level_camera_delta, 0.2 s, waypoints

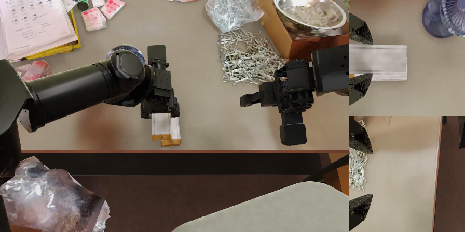R 253 693 395, -2 94 34, -100 0 -8, 77. L -42 740 375, -1 98 18, 100 0 5, 57. Camera 815, 0 89 45, 100 0 0

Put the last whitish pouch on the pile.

R501501501500500500500 L506510502500499500484
